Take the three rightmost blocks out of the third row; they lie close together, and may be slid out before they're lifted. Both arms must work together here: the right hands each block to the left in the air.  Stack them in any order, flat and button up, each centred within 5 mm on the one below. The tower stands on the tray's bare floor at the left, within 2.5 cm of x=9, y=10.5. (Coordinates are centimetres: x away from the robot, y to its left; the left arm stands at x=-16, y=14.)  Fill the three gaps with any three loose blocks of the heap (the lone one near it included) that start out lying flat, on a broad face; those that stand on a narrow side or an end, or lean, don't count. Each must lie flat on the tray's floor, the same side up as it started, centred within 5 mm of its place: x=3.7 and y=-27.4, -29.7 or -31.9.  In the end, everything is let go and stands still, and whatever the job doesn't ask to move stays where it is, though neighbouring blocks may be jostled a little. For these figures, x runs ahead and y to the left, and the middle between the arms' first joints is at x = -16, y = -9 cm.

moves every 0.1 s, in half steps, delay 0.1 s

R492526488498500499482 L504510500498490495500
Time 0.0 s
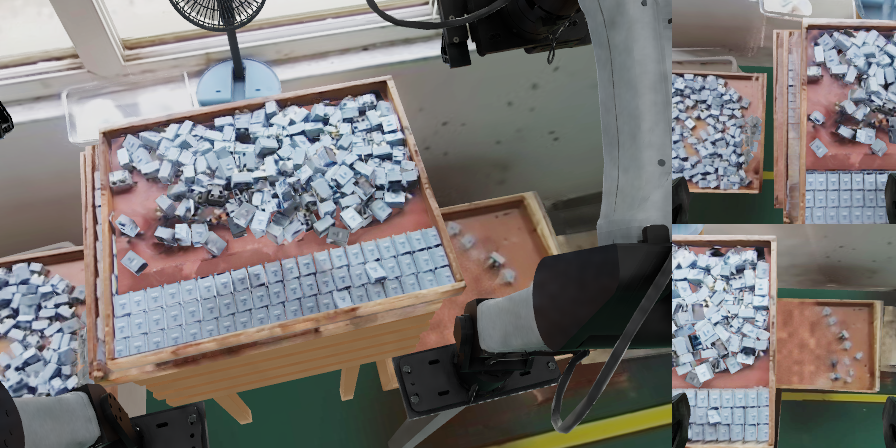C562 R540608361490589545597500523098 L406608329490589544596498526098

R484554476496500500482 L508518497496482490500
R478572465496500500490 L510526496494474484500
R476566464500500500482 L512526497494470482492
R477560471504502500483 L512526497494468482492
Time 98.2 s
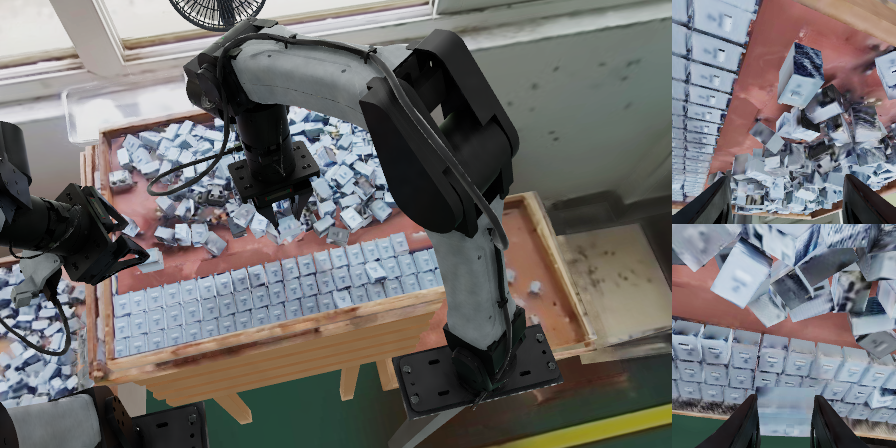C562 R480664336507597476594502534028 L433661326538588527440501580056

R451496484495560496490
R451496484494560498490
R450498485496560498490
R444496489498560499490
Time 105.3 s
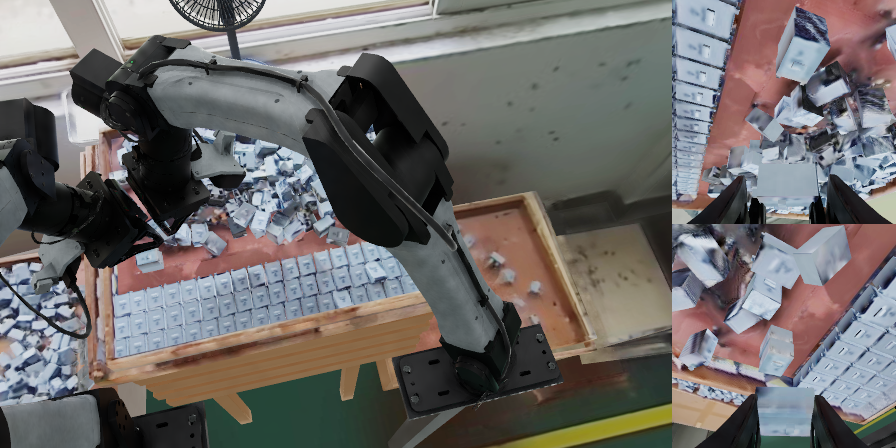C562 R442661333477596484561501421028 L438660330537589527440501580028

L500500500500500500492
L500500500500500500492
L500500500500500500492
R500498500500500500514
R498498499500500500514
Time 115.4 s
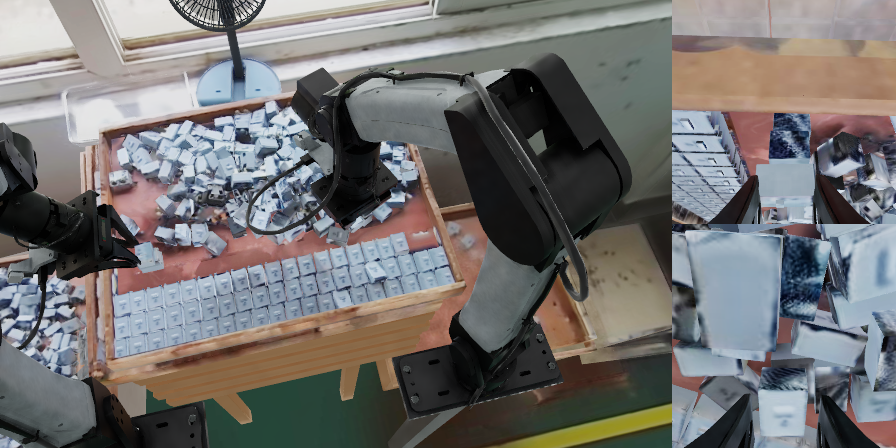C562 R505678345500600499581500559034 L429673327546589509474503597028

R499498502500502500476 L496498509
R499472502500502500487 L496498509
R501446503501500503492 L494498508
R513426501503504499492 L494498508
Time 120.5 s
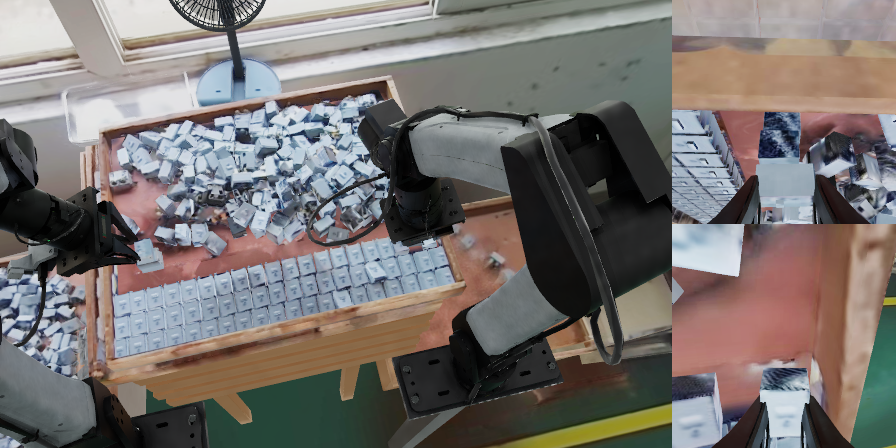C562 R533681339523597506595476522019 L429673328544589510474502597028

R506500500
R506500500
R506500500
R506500500
R506500500
R504500500
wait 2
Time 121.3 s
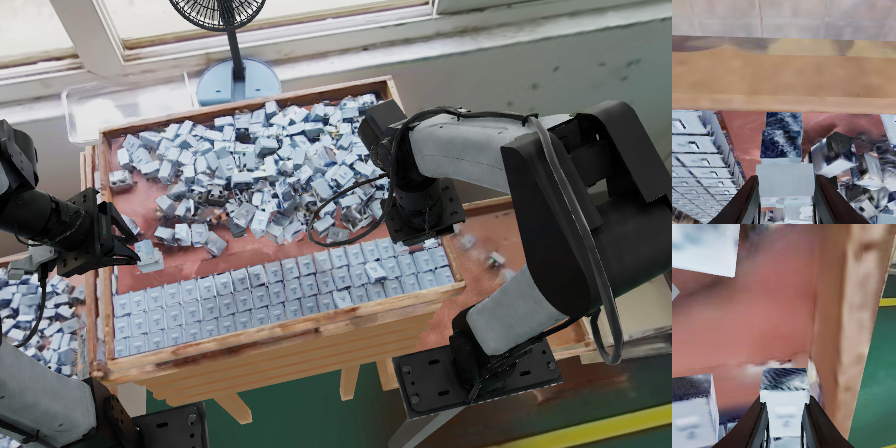C562 R533681339524597507594475523019 L429673328544589510474502597028

hold
hold
R500500500498500499514 L500500500500500500516
R500500500498500499505 L500500500500500500516
L500500500500500500512
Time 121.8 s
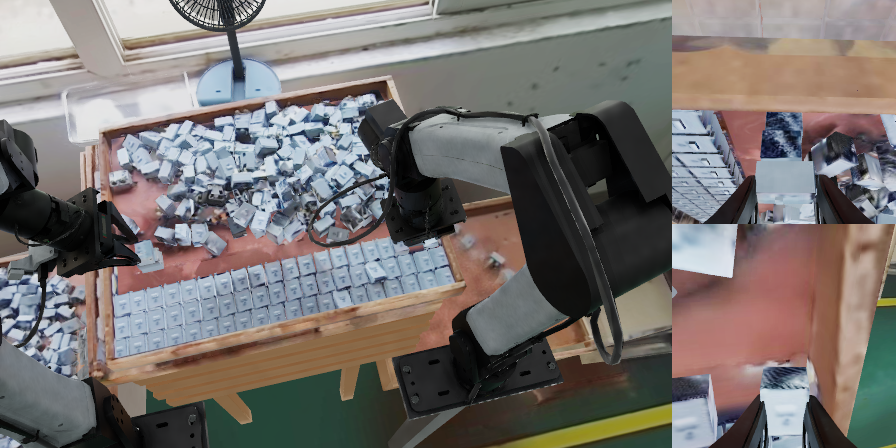C562 R533681339523597506594476523028 L429673328544589510474502597042

R504498502
hold
hold
hold
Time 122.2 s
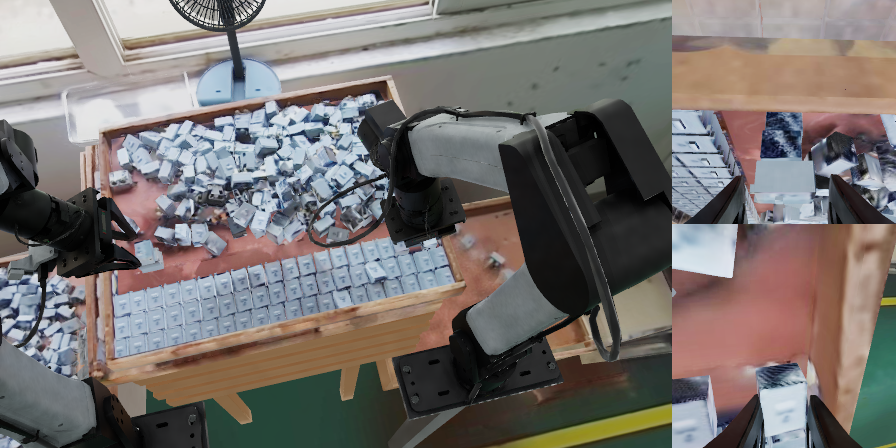C562 R533682339524597506594475523024 L429673328544589510474502597042

R496476500 L493488497
R492454499 L486476496
R483436499 L479466493
R477428497 L473458493
R471442492498490504505 L454450485499502502508
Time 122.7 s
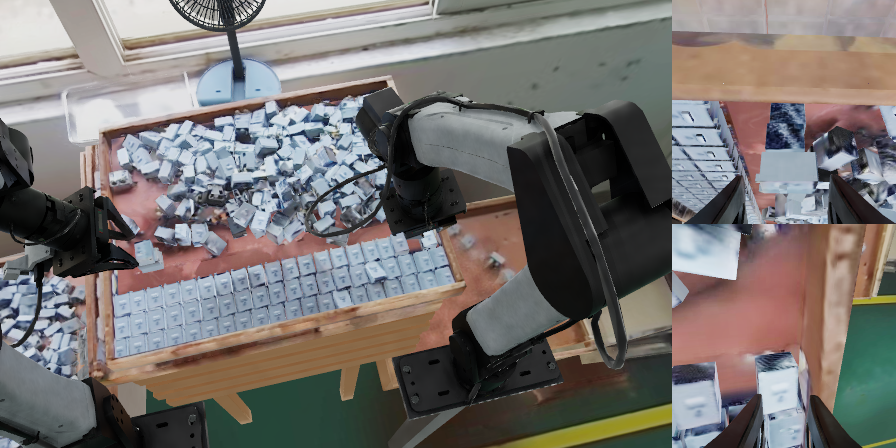C562 R532674341524597506594475523024 L428670328545589511473502596042

R471458488496480505505 L439446474498504506508
R475474487493478506500 L441452471497504507505
R470480489494470508500 L439454464496506509510
R463482495495466511500 L438456457494508508510
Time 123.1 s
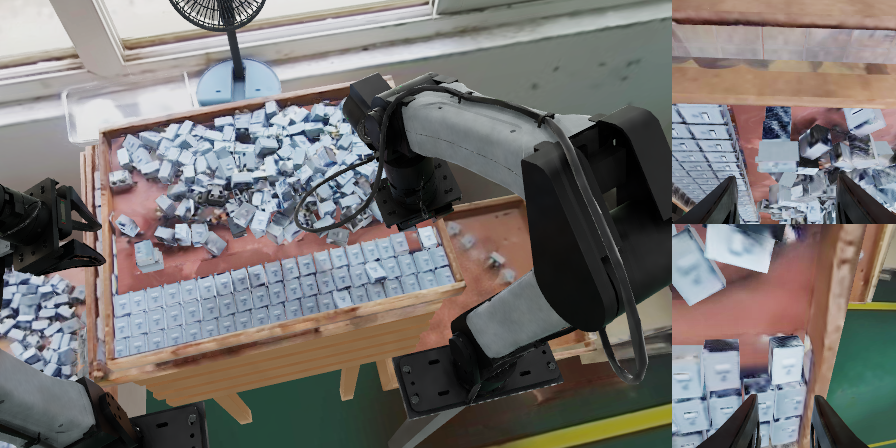C562 R529670340524597506591475532028 L418663325541590512472500596054

R458484497496464514500 L434454457494508510506
R452484500496462516500 L429452457494508510510
R450484501496462516500 L430452455494508510510
R451486499496462516500 L432456454492508510505
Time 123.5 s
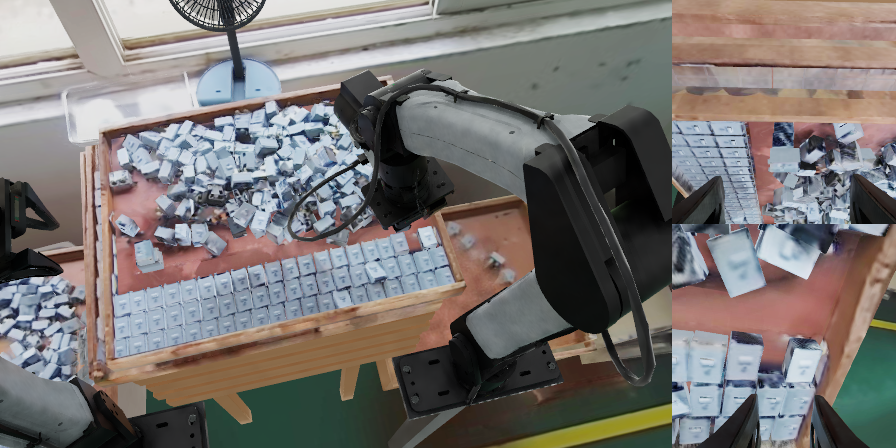C562 R525669340520598507585479548028 L407656321536593512471499596068

R446488499495456517500 L456472464491508505500
R442488497493452517500 L482488475491508501500
R435488499492446518500 L498500484493508497500
R430488501492444518500 L498502488493506495500
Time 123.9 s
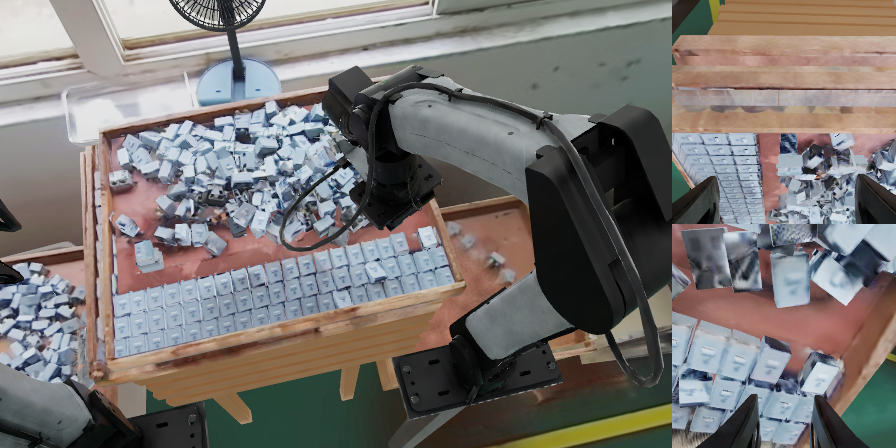C562 R519667340513599508574485565028 L402653317532594510473499596068

R431492499490442518500 L497502492494504498500
R431492499490442518500 L496502494494504498500
R434494498491442520500 L495502496494502498500
R434494498491442520500 L495502496
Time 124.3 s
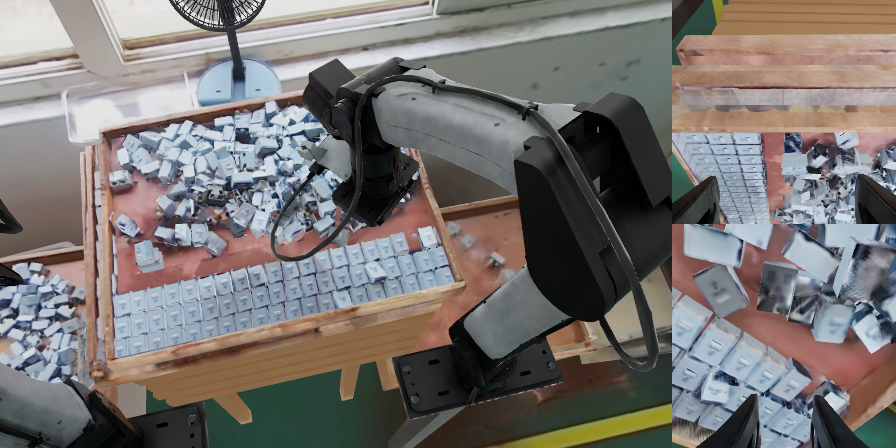C562 R511666341507600506555491583028 L402653317533594510474499597068

R439500496491442520500 L495502496
R440504499491442522500 L495502496
R444518498494456519500 L495502496
R448526500496470516500 L497502497
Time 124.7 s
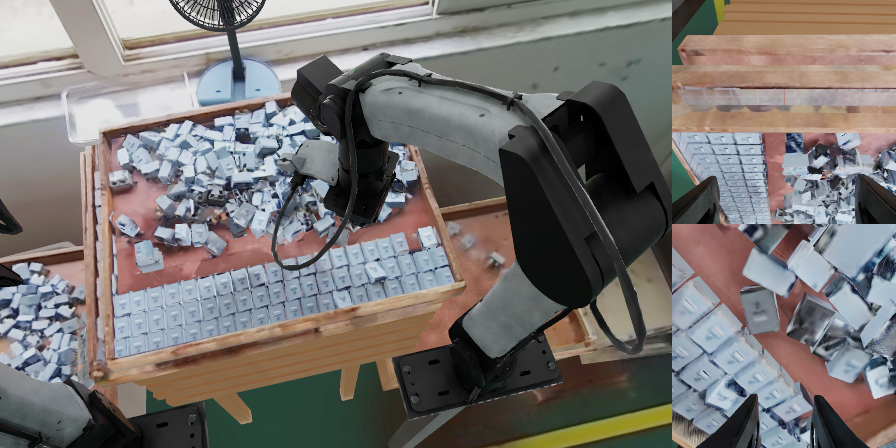C562 R506668340502600502533498594028 L402653317533594509474500597068

R452528500498480514500 L496500498
R462528497499488513500
R472526495500492511500
R477526493498494510500
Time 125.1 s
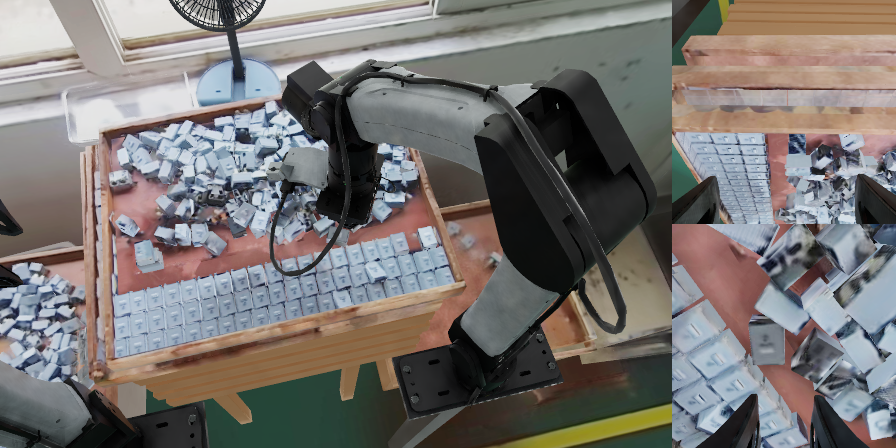C562 R503671341499600502527498596028 L402653316534594508475501597068

R480526491498496510500
R480526491498496510500
R480524490497496507500
R480520491497496507500
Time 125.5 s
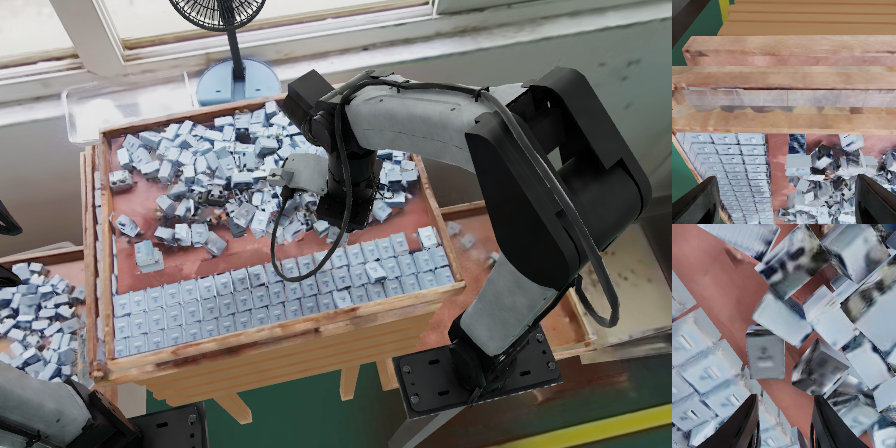C562 R503674341499600502527498596028 L401653316534594507475501597068

R480514491497496507500
R482510490497496507500
R483508489497496507500
R484508487497496507500
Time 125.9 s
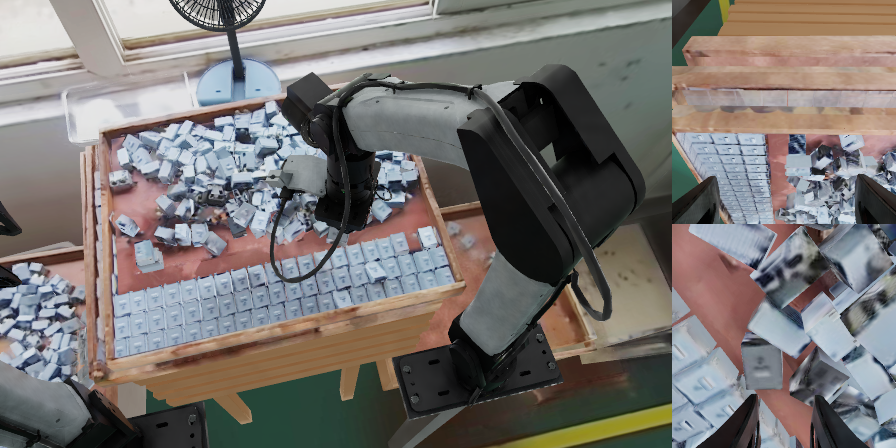C562 R502675342499600502527498596028 L401653316534594507475502597068

R484508487497496507500
R484508487497496507500
R484506487497496507500
R484506487497496507500
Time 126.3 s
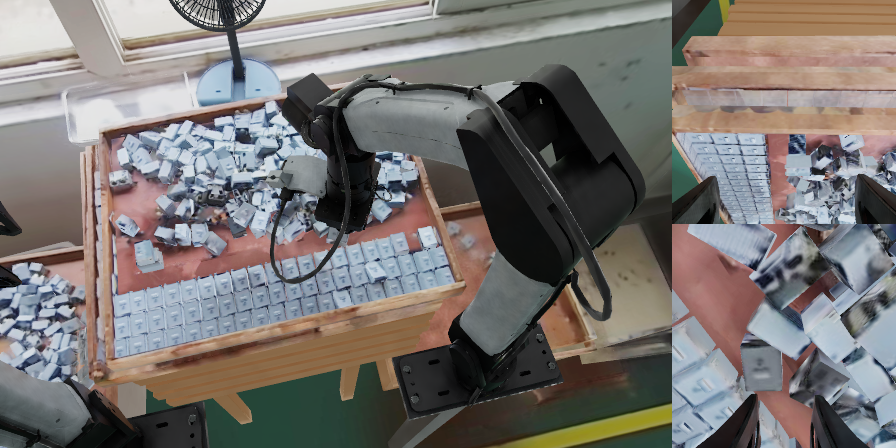C562 R502676342499600503527498596028 L401653316534594507475502597068

R484506487497496507500
R484506487495496507500
R484504487495496507500
R484504487497496507500
R484504487497496507500
R484504487497496507500
R484504487497496507500
R484504487497496507500
R488502488497498507500
R490500494
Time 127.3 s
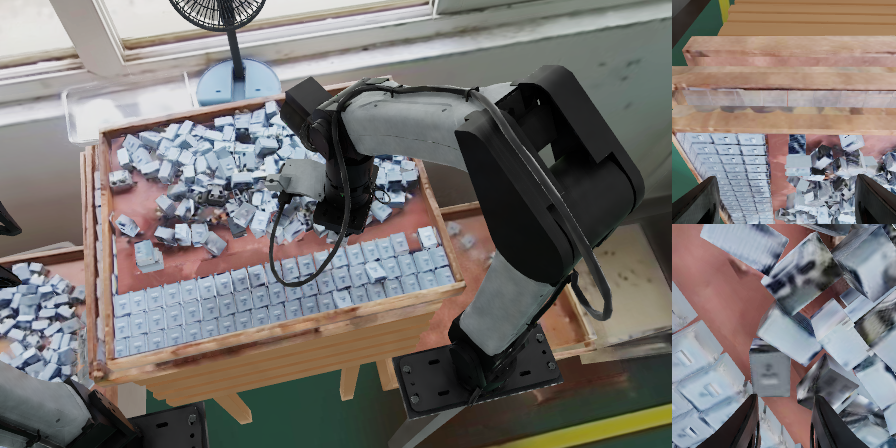C562 R501677341497600501525500597028 L401653316534594507475502597068

R494498498
R496498500
hold
hold
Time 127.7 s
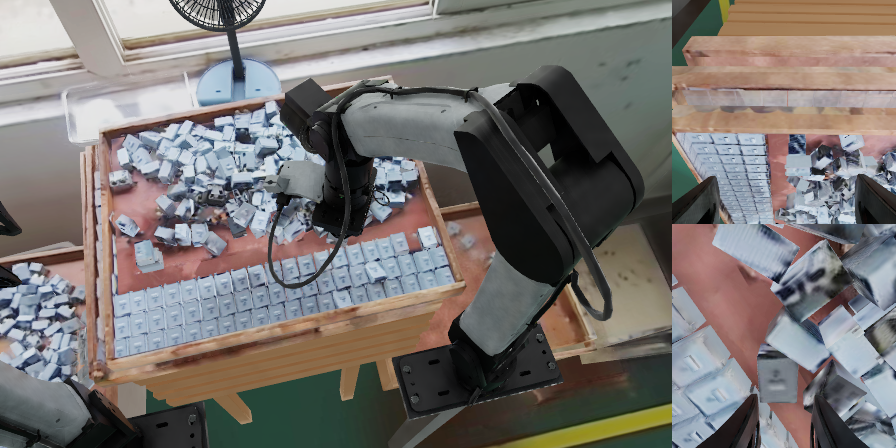C562 R501677340495600501525501597028 L401653316534594507475502597068

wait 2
R498502499
R498506499500498500500
R499510497
R499512497
R499510497
R498508499
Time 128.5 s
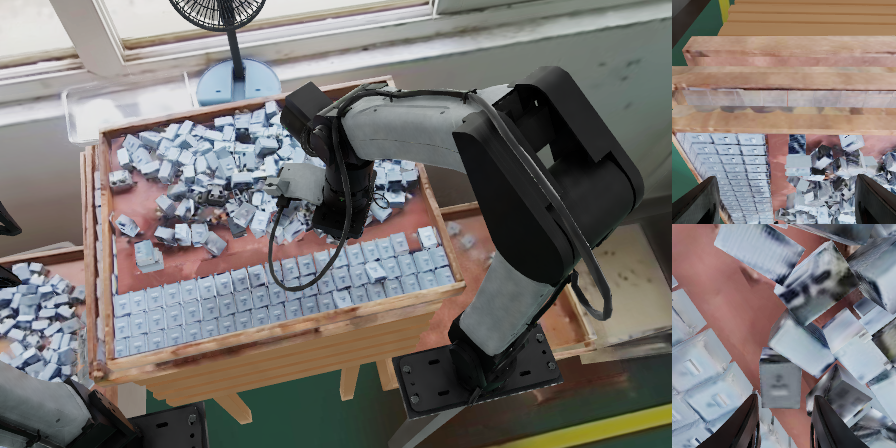C562 R501678340495600501525500597028 L401653316534594507475501597068

R497506501
R500504500
R501504498
R501506498
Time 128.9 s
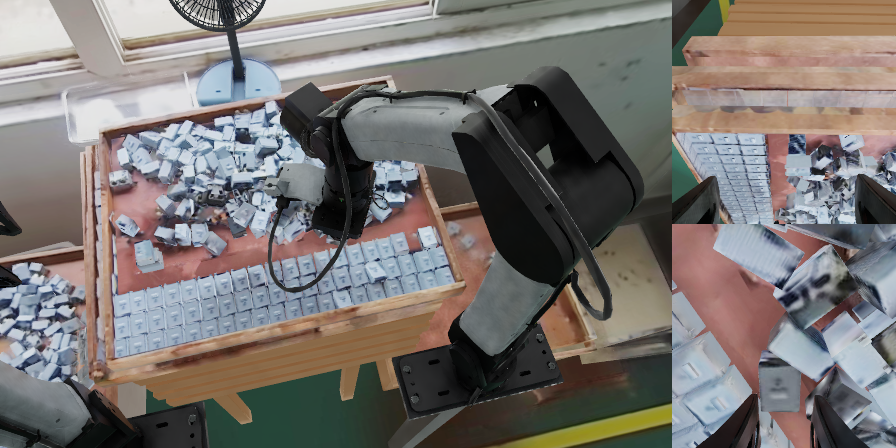C562 R500678340495600501525500597028 L401653316534594507475501597068

R501506498
R501506498
R501504498
R501504498
R501504498
R501504498
R501504498
R501504498
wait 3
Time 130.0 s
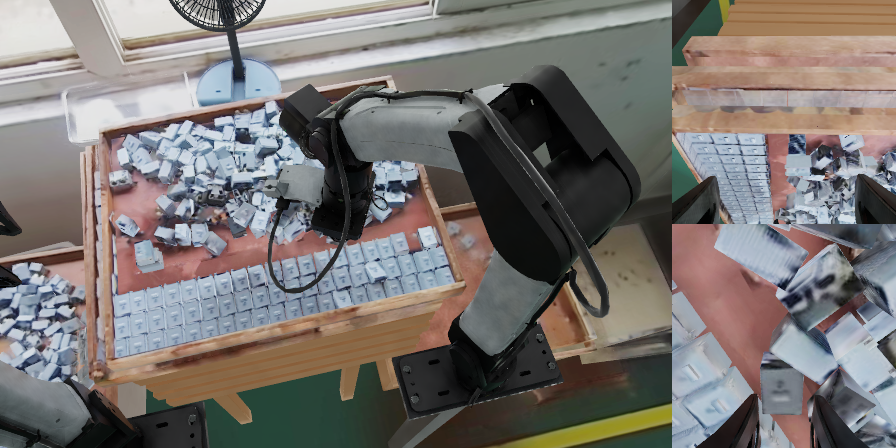C562 R500679340495600501525501597028 L401653316534594507475502597068

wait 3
R500506500
R500510500
R500514500
R500516500
R499510502
R498506504
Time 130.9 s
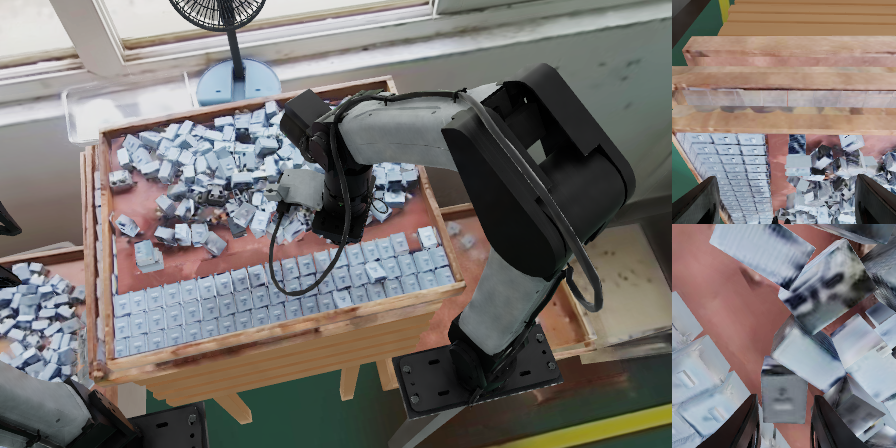C562 R501681339496600500525501597028 L401653316534594507475502597068

R498502504
hold
hold
hold
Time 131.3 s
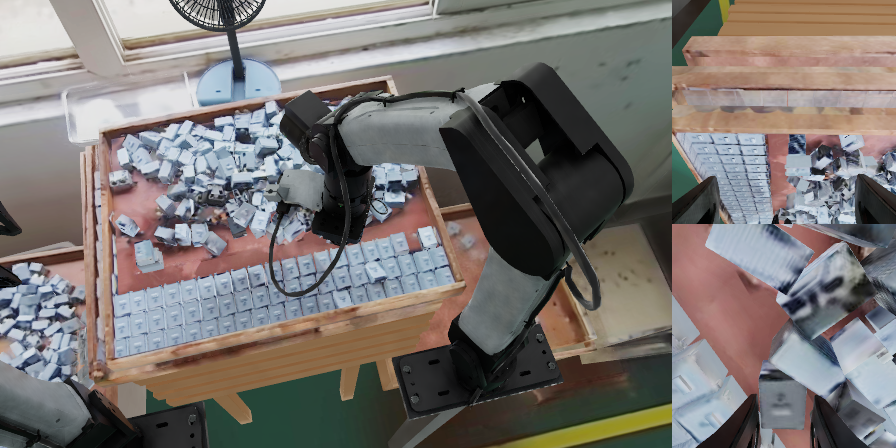C562 R500681340496600500525501597028 L401653316534594507475502597068

R499500502500502500482
R499500502500502500482
R499500502500502500490
R499500502500502500492
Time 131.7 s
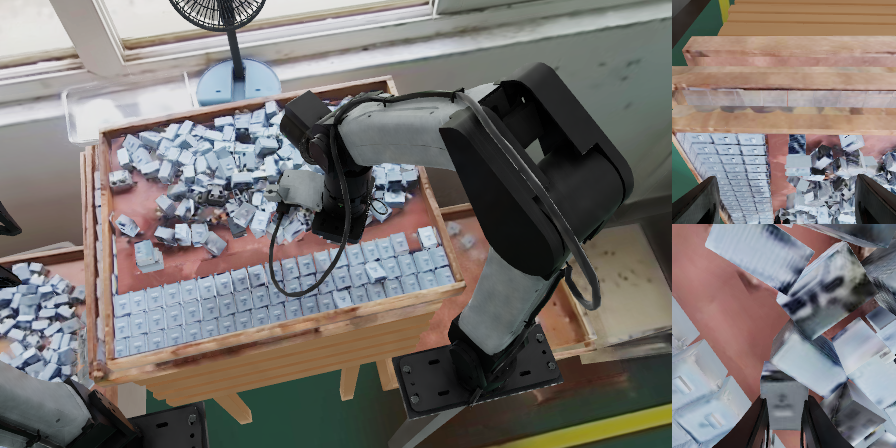C562 R500681340496600500525501597019 L401653316534594507475502597068

R499500502500502500492
R499500502500502500492
R502480501
R502460501
R506440500
R507424503
R517428501503512503490
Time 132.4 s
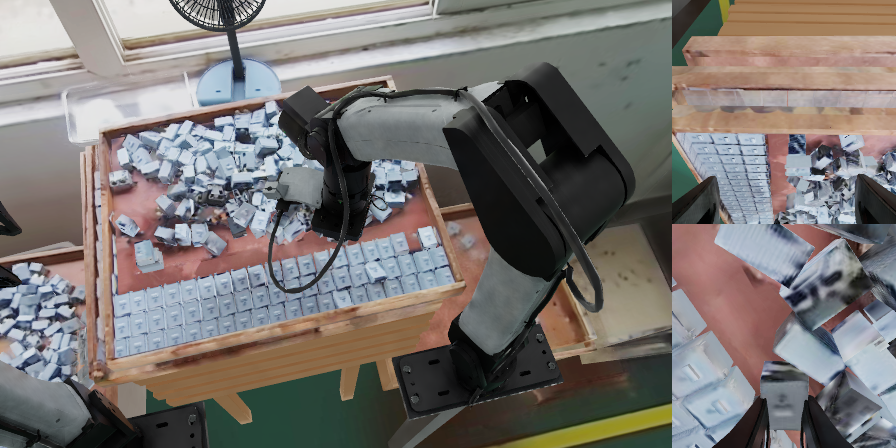C562 R500677340496600500525501597019 L401653316534594507475502597068

R527442498501524503490
R539462495500538500490
R545472497498548499490
R547480496500554500490
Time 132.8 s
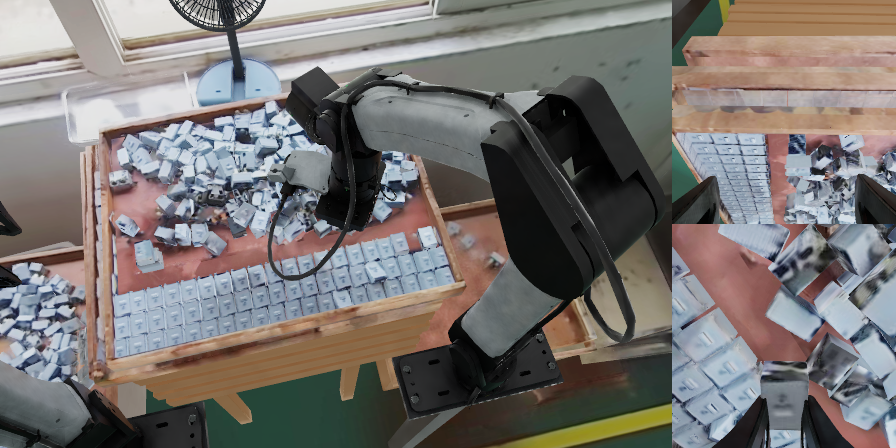C562 R504671340495600501537501593019 L401653316534594507475502597068

R551486493500556500490
R551488491500556500490
R551488493500556500490
R551488498503558499490
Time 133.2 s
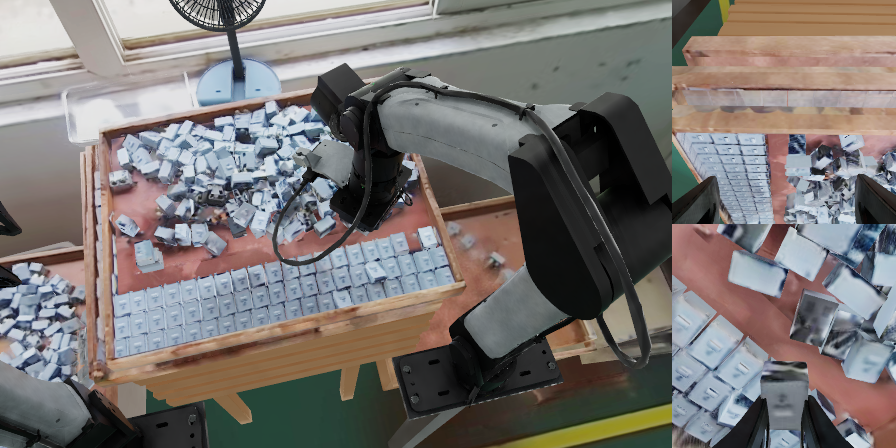C562 R510670339495600502560502580019 L401653316534594507475502597068

R552488496503558499490
R552488496503558499490
R552488496503558499490
R549490497501556498490
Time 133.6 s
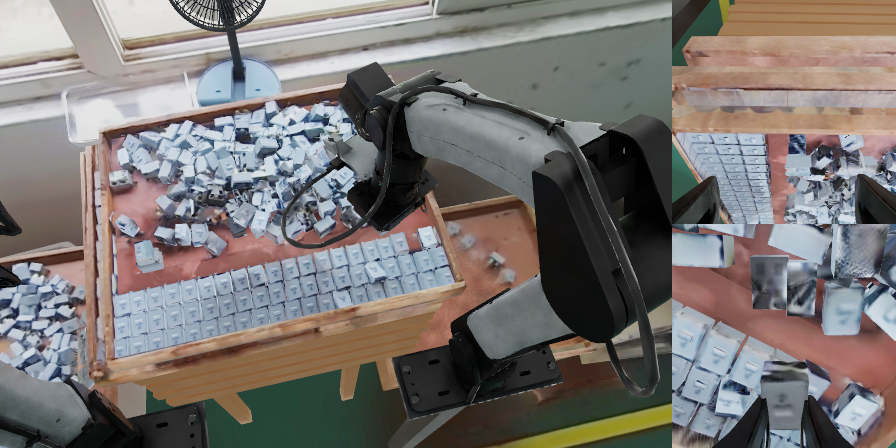C562 R517669339495600503579502561019 L401653316534594507475502597068

R549492497501556498490
R547496496501556498490
R544500494503556497490
R537506494503544497490
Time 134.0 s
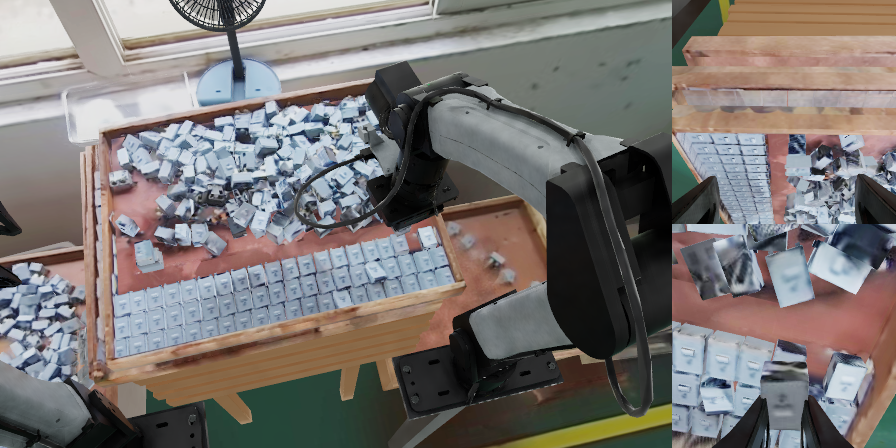C562 R523670338496600503593503538019 L401653316534594507475502597068

R531512498503532497490
R525512502505522498490
R518510508507514499490
R513510510507508499490
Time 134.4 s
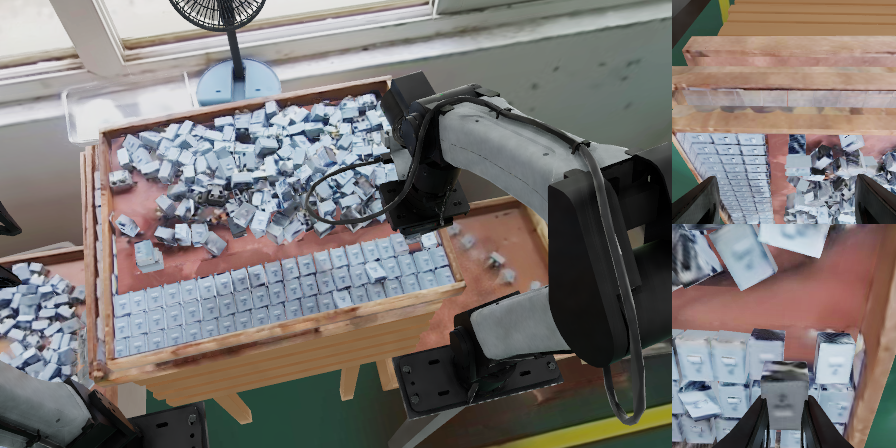C562 R526673337497600501597502526019 L401653316534594507475502597068

R511510511509506499490
R510512508507504499490
R510512508507504499490
R509506510507504499490
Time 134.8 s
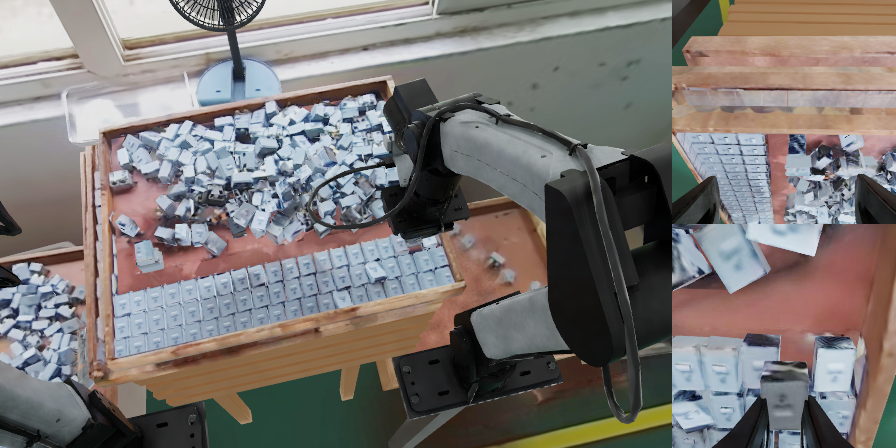C562 R527675337497600502597503525019 L401653316534594507475502597068

R509502510505504498490
R510498508505504498490
R510498506503504497490
R510498506503504497490
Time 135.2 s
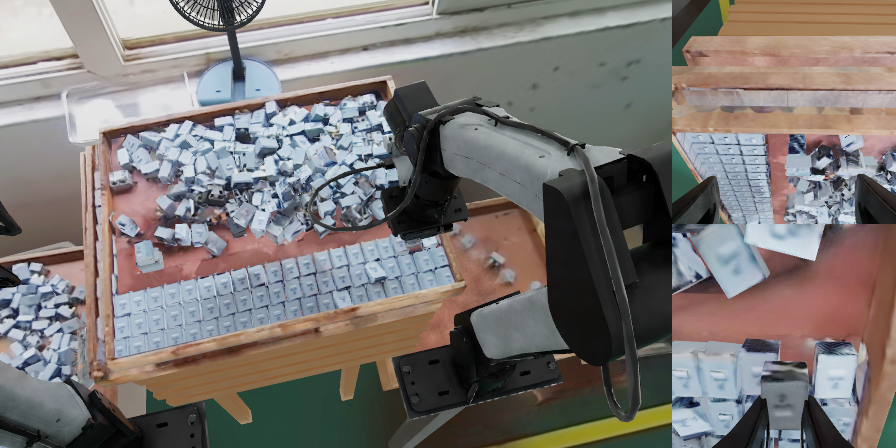C562 R526676337497600503597503525019 L401653316534594507475502597068

R510498506
R508498506503504497490
R510498506505504498490
R510496506505504498490
R508496506505504498490
R508496506
R508496506
R508496506
R508496506
R508496506
R508496506
R507496505
R505496504
R503498503
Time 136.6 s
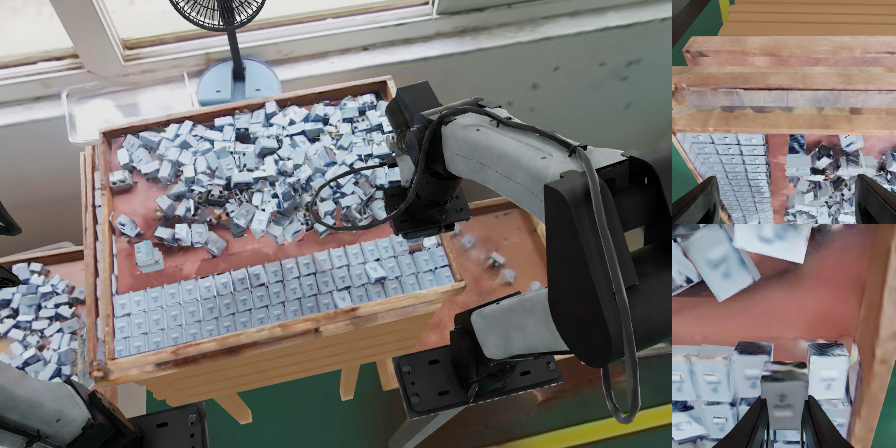C562 R527675338497600504597501524019 L401653316534594507475502597068

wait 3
R504502502
R506508500501500498490
R504508500
R502504501
hold
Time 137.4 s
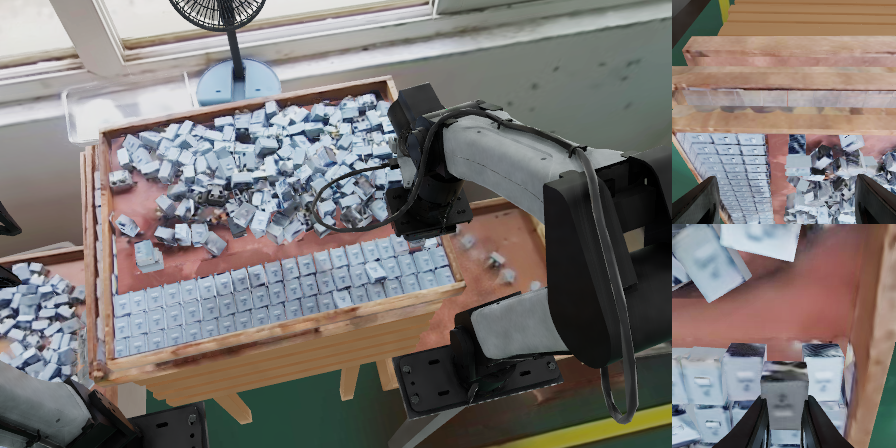C562 R528676338498600505597501523019 L401653316534594507475502597068

hold
hold
hold
hold
R497502501
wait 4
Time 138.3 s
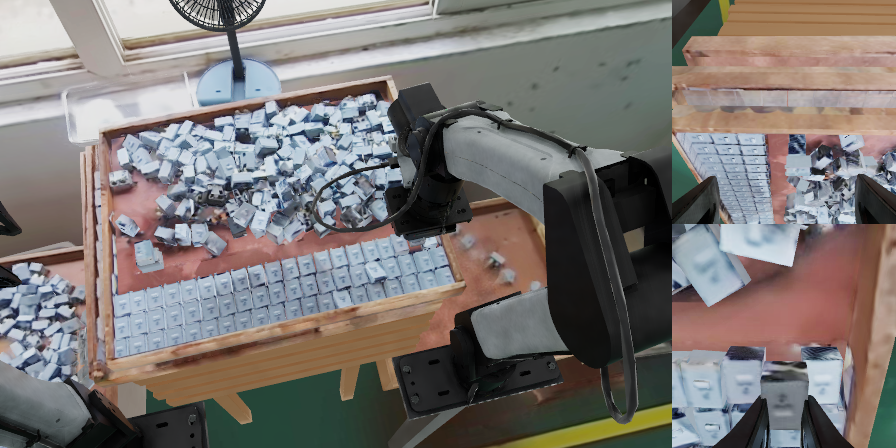C562 R528676338498600505597501523019 L401653316534594507475502597068

R498504499
R498506499
R498508499
R499512497
R499510497
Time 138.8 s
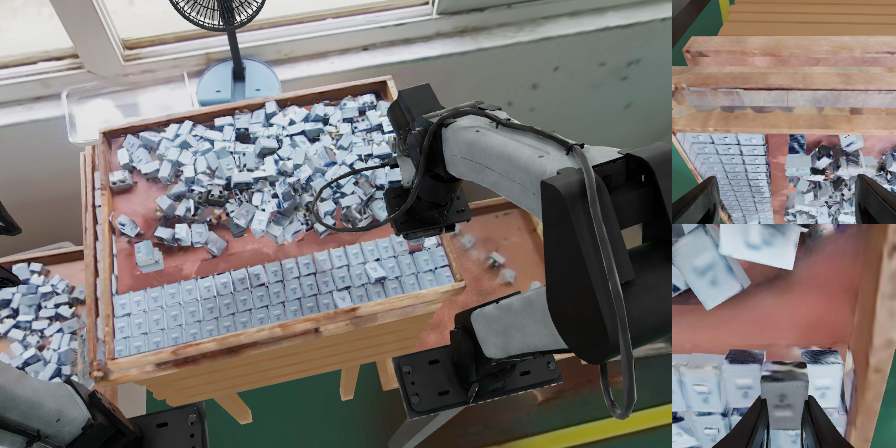C562 R528677338498600505597501523019 L401653316534594507475502597068

R499506497
R499504497
R499504497
R500504496
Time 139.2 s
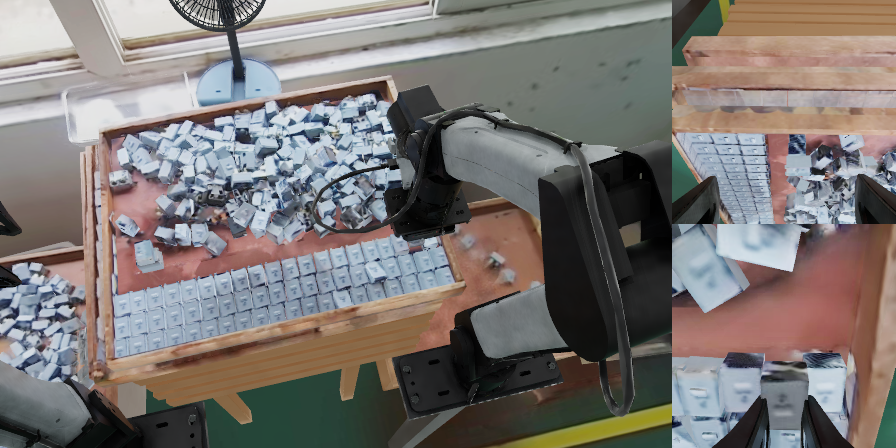C562 R528678338498600505597501523019 L401653316534594507475502597068

R500504496
R500502496
R499502497
hold
R499502497
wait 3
R499506497
R501510498
R503510499
R503506499
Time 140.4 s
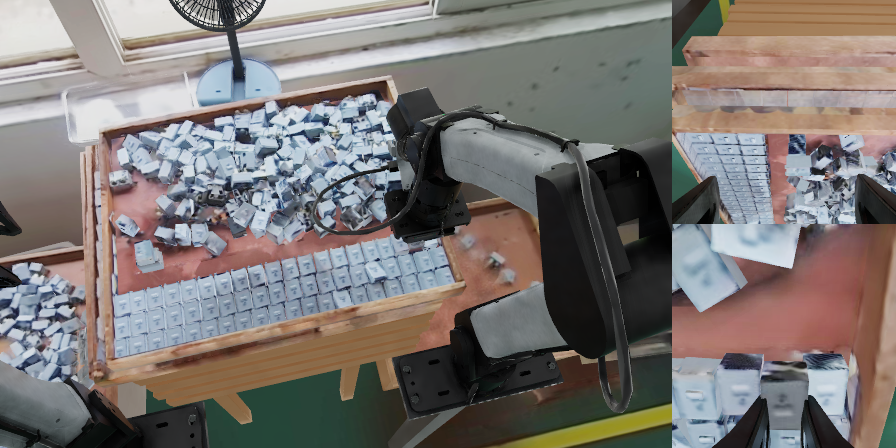C562 R528679338499600504597500523019 L401653316534594507475502597068

R504504502
R506504502
R506502502
hold
